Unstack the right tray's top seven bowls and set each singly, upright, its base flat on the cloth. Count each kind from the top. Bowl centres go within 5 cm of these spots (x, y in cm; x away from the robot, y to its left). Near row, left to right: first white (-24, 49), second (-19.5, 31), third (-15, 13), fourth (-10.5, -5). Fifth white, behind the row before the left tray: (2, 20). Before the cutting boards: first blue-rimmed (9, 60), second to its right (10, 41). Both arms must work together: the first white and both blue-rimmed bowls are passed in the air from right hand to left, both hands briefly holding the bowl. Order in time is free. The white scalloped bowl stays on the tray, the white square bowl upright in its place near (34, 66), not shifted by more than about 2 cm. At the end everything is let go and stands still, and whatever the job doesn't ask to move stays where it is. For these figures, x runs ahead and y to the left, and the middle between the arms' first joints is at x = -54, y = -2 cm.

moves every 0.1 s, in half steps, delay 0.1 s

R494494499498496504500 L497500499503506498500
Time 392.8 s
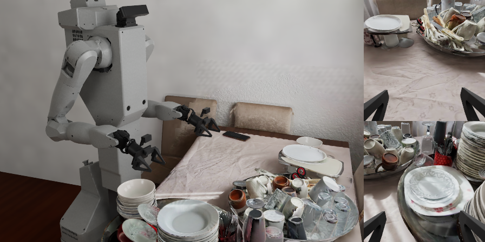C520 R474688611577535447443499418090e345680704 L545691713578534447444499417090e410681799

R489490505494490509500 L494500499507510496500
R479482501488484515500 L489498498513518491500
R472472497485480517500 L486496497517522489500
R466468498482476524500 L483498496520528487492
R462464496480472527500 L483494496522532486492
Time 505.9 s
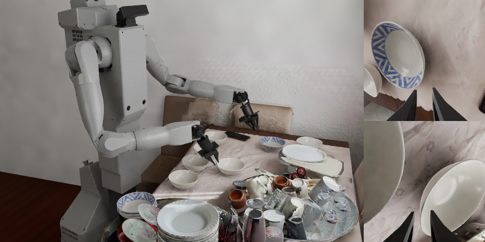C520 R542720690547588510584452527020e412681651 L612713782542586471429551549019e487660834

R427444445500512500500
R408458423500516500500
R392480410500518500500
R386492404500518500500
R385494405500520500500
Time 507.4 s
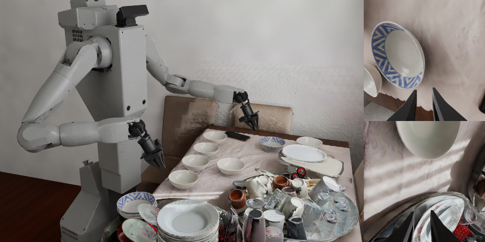C520 R477701633552585491585448490020e342660622 L612713782542586471429551549019e487660834

R439492456500510500500
R445496462499508503500
R439496456499510503500
R443496463501508502500
R441498459501510502500
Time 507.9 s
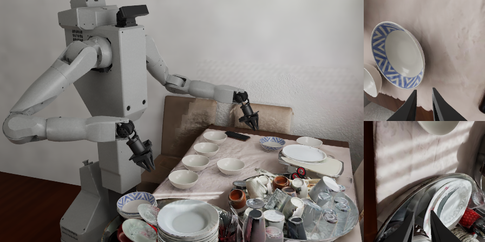C520 R465698621553584487582446482020e328647619 L612713782542586471429551549019e487660834

R440500462502510503500
R442498466501508502500
R446498468501506502500
R457502480
R458504482502504503500
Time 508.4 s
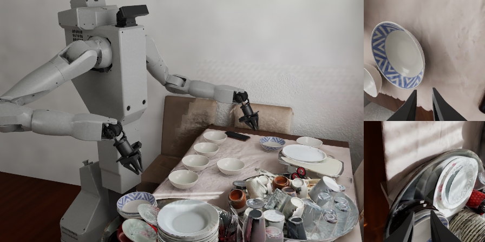C520 R453696611552584483580446476020e317635619 L612713782542586471429551549019e487660834

R450498470501508502500
R421492444503514501500
R395490425503516501500e419470581
R382496409504520500500e416496610
R369502392504526500500e419516633
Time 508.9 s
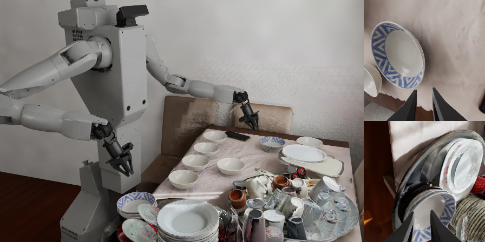C520 R444692601552583480578444472020e309631624 L612713782542586471429551549019e487660834

R395534403506524501500e451538612
R430562421507518503500e484552579
R471562455504512502500e507554545
R506536480
R516504495
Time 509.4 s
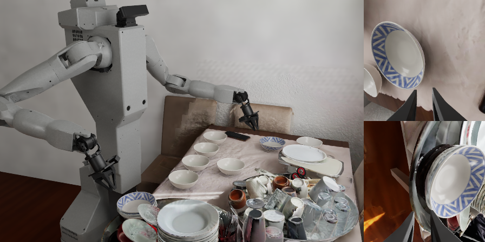C520 R431702588549584478575446461020e304638639 L612713782542586471429551549019e487660834

R507496493e507512503
R501496494e503508505
R502498496
hold
hold
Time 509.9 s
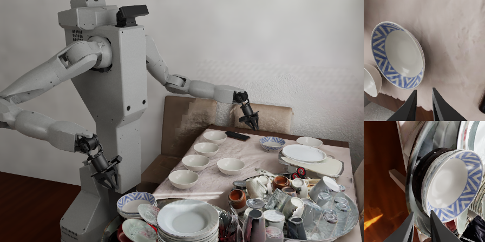C520 R433702587550584477574445462020e306640638 L612713782542586471429551549019e487660834

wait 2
R505510490
R513522480
R523530476
R526534478e530534495
R524522482e524530501
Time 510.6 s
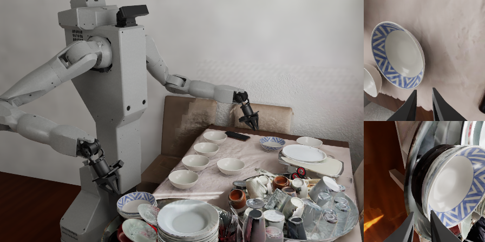C520 R435708584549584477575446462020e309643637 L612713782542586471429551549019e487660834

R520514487
R510508496
R502504499
hold
hold
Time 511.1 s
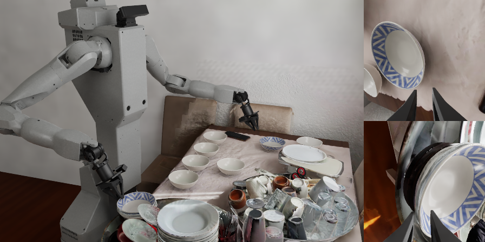C520 R438709582550584477574445462020e312646636 L612713782542586471429551549019e487660834

hold
R500500500499500498481
R500500500499500498481
R499500503500500500493
R500502504
hold
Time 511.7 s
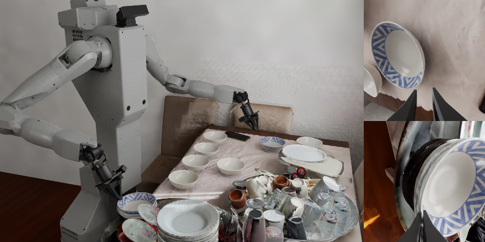C520 R438709580550583475574444462003e312646636 L612713782542586471429551549019e487660834

hold
R500484504
R503468505
R507448507
R512434507
R514430503
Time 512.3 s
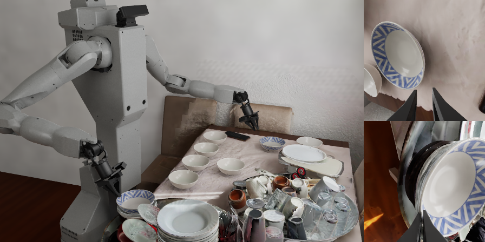C520 R437704583547585478576448460003e311645636 L612713782542586471429551549019e487660834

R512436497497498495498
R513450494
R511464498e504506502
R509478499e503510505
R511480495
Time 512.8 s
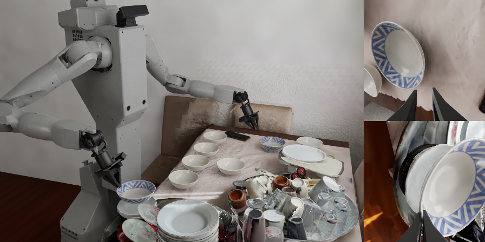C520 R437696583547585478576448461003e310644635 L612713782542586471429551549019e487660834

R511482495
R511484495
R511484495
R510484494
R508484495
R508484495
R510484496
R510486496
R510486496
R510486496
R510486496
R510486496
R510486496
R505492497
R503496498
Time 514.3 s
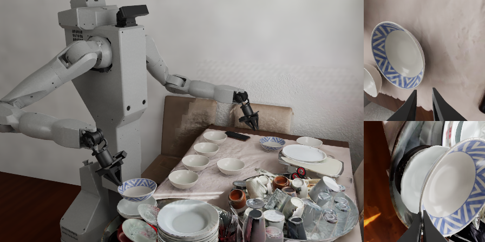C520 R438694583549584478575446461003e311644635 L612713782542586471429551549019e487660834

hold
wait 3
R513498513500494500498 L484494486500504500500
R527498528500488500498 L468488473500508500500
R547498551500476500498 L447484453500512500500
R560496561498470501498 L433482443500516500500
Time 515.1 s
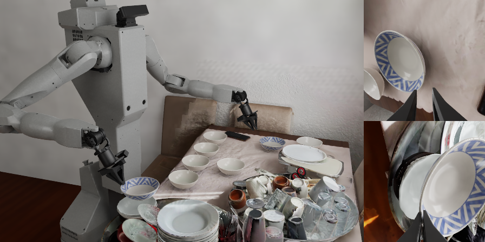C520 R443695589551584482578447467003e313645633 L607711778541586470431551552019e484660836

R573492570497466502498 L414476429500522500500
R553488542498476501498 L442486454500514500500
R551486539497476499498 L434486449500516500500
R539492527497484499498 L459492469500510500500
R547498544498478501498 L434482445500516500505
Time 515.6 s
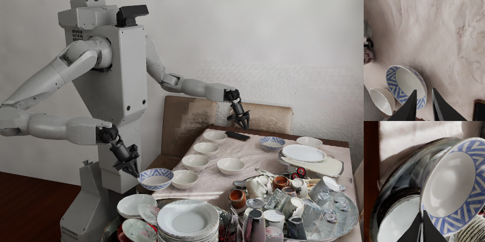C520 R457694601553584492583446486003e321645624 L591706764537586464440551561019e479659840

R541500542499480503498 L456490464500510500505e493492514
R552492540498478501498 L433482443500516500500e487488518
R548490534497480499498 L454492465501510502500
R553492542499478498498 L438478447500516500500
R546496539500480500498 L459486462499512498500
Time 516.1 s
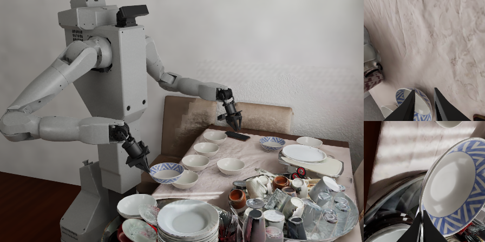C520 R467695614552586503586448502003e331649619 L579703754532586461445550567024e475658842

R553496547500478500498 L436478444499518498500
R549498543500478500498 L456490464500512500500
R556496547500476500498 L433482448501516502500
R549496540500480500498 L459486465500510500500
R558496550500478500498 L438476444499516498500
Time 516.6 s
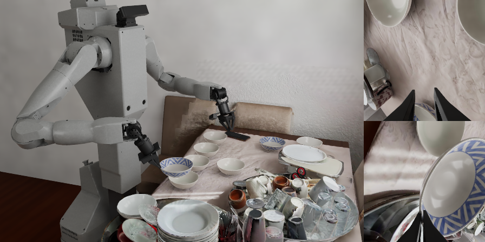C520 R478695626549586513584450520003e344656617 L565698742527586457454551573024e474658843

R550498544500480500498 L457486463500512500500
R561496554502476499498 L434480445500516500500e508494502
R546496542502480499498 L457484463500510500500
R561496554500476500498 L439476446499516498500
R547498544501482502498 L463482464499512498500
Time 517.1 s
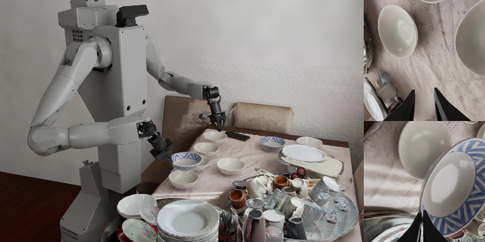C520 R490695638545587522579450536003e359664618 L552695732522587455462550578024e475657843

R564496556502474499498 L438478444500516500505
R546496549502480499498e560514502 L460482464500510500505
R562494560503474501498 L440472443499516498500
R542494544503482501498 L464478462498512497500
R558494550500478500498 L446478449497514499500
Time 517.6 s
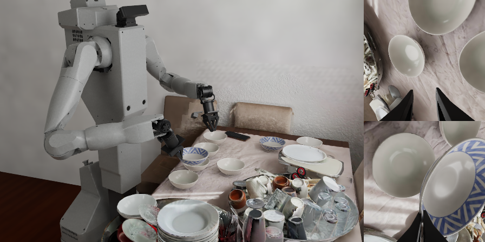C520 R502696650538587531571451551003e376668620 L538691721516587453472549582028e477659840

R567498568501470502498 L434470438499518498500
R570498572501468502498 L428472432499520498500
R565492568504474500498 L442466440494516499500
R542490547503482501498 L469476463498508497500
R530496524500490500498 L478486474499506498500
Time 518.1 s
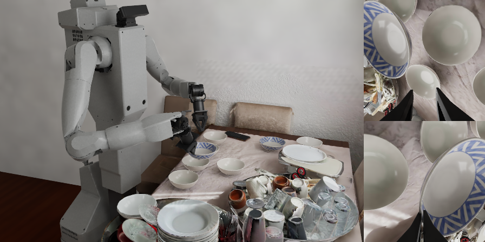C520 R515696664529587539559452565003e393671623 L524686709510587452483550585028e480662835

R513500513 L488492484
R502504511e507496496 L495494492
R498504508e503496493 L500498496
hold
Le507496503
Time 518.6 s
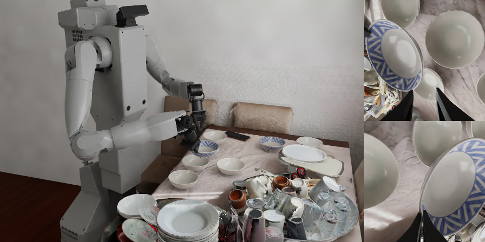C520 R517696667529587539556451567003e397670623 L523685708510587451484550585028e481663833

Le507496503
hold
hold
hold
hold
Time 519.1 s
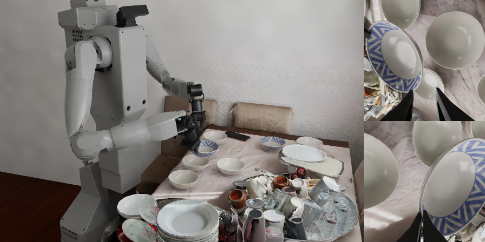C520 R517696666529587540557451566003e397670623 L523685707510587451484550585028e481664832

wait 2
L500516488498500501500
L499532477497500502500
L502548470497500502496
L505554463
L505544471498500501494
L505528478
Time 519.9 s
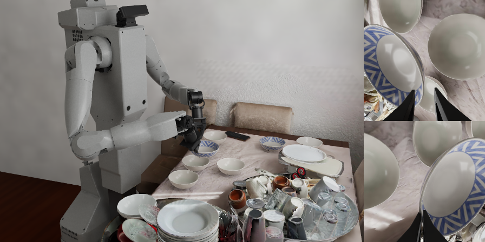C520 R517696666529587540557451566003e397670623 L523696700508586449483551584022e480667829

L504512491500500500478
L501502494499500498480
L500502500500500500494
hold
hold
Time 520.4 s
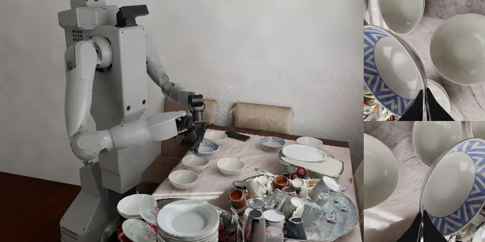C520 R517696666529587540557451566003e397670623 L523697699509585449483552584004e479669827

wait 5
R500500500500500500518
R500500500500500500518
R500500500500500500514
R499504498 L498492494
R497506499 L500490493
R497506499 L501492494
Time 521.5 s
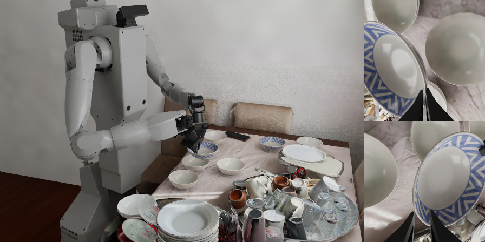C520 R517695666529587540557450566019e397670623 L523699700508586451483550585003e479669827

R497506499 L502492496
R491492494 L502492496
R487476487 L502492496
R474458478503500498508 L520494506499496498498
R464448470506500494508 L539498516499492498498
R438460478511498488525e418474457 L566504533499488498498
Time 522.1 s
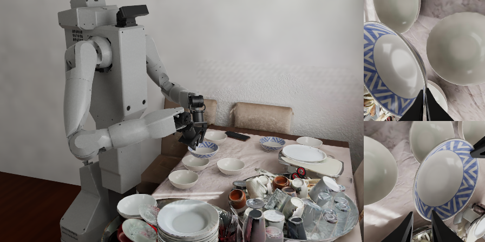C520 R514686664531585543555447564026e391668620 L526698701510586449481551584003e479668827

R417476489519496481521e383474461 L581512545500484500498
R406494494520494483529 L601518561502480499498
R404504495519496485519 L613518565502478499498
R423504499516496488521 L619518571502476499498
R436502500512496490513e418464479 L621518570502474499498
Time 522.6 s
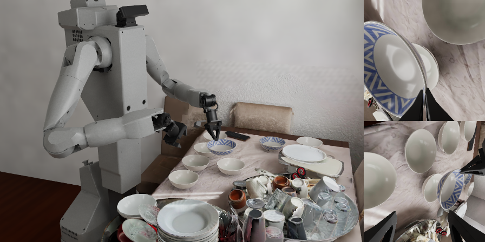C520 R497680662544569558542428555069e370662613 L551701714519586452467552579003e482665831

R454506503508498495512e442462473 L622518569502474499498
R469504492503500498506 L622516569502476499498
R483506492 L627514568500476500498e534484497
R491504501 L630510569499476498498
R497504502e499480479 L620532566501476497498
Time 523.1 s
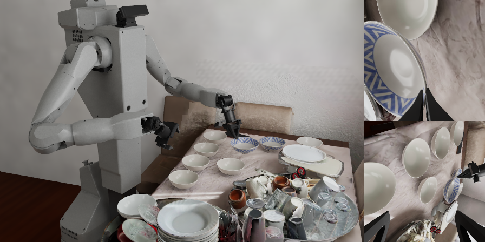C520 R491679662546564561539423551080e360657610 L580706731528586457451551571003e487663830

R497504502e503476475 L610552560501478497498
R498502494 L574574541500486500498
R502496489 L543584522501492502498
R502500496 L518572505
R499504498e502482485 L507556500
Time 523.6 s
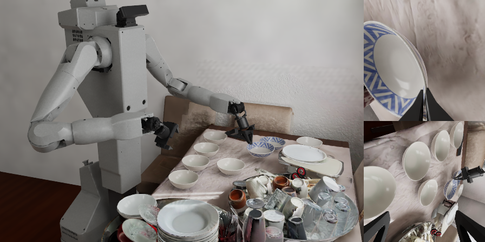C520 R491680663545564562539423551080e360654607 L596724741533586462444550566003e491664825

R499504498e501478480 L509528499
R499502491 L510514501
R500502493 L505510504
R499504498 L503508505
R497504499 L502506506
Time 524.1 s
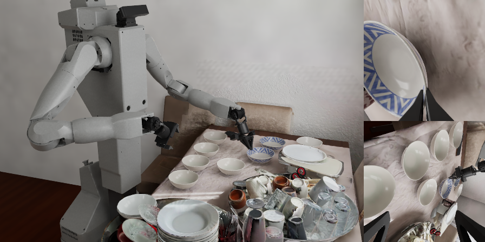C520 R491679663546564562538423551080e360652605 L597727740533585460444552565003e490666823

R499504498 L500504504
L500504504
L500504504
R499504498 L500504504
L500504504
L502506506
L500504504
L500502504
L499502503
L499504503
L499504503
L500502504
L499502503
L499502503
L499504503
L500504504
L500502504
L500502504
L499502503
L499504503
L499504503
hold
L499502503500498500518
L499502503500498500518
L498504504500500500514
L498504504
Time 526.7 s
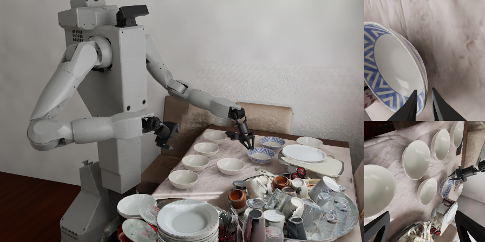C520 R491679663546564562538423551080e360652605 L598727740534585460445553565020e490666823

L498504504
L498502504
L498502504
L492488510
L485474517
L476454525501500502510
L474440533503500501510
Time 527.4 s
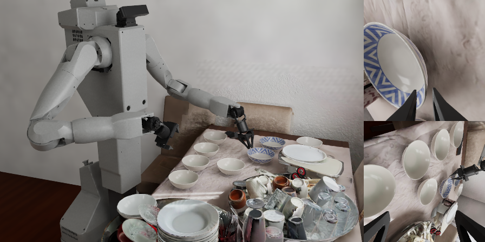C520 R491679663546564562538423551080e360652605 L596722742534585460445553564024e489664827

L471430540503500501524
L465428541503500501520
L465440534501500502523
L466454529501502502514
L475470521501500502512
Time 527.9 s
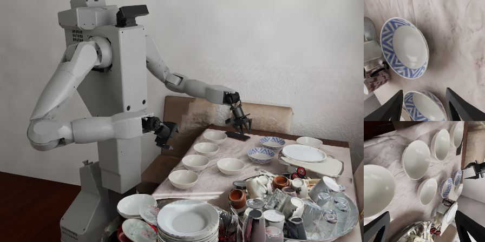C520 R491679663546564562538423551080e360652605 L590704750535585460445553564059e485658837

L481484515504500502506
L488496508
L495498503
hold
L497502502
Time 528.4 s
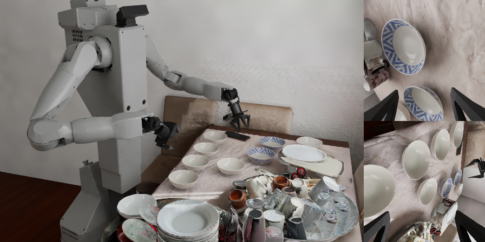C520 R491679663546564562538423551080e360652605 L588702752534585461445552565065e484656840

L497502502
hold
hold
hold
hold
hold
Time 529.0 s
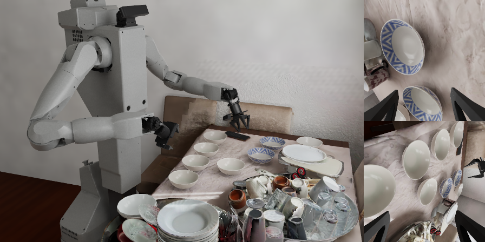C520 R491679663546564562538423551080e360652605 L588702752534586461444552565065e484655841

hold
hold
hold
hold
hold
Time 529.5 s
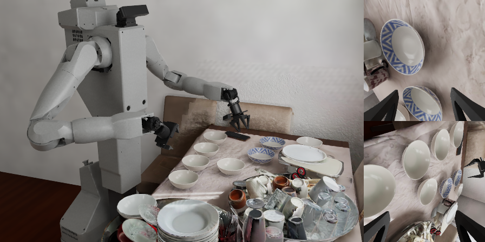C520 R491679663546564562538423551080e360652605 L588702752534586461444552565065e484655841

hold
hold
hold
hold
hold
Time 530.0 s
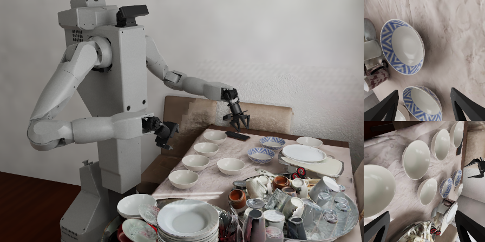C520 R491679663546564562538423551080e360652605 L588702752534586461444552565065e484655841

done
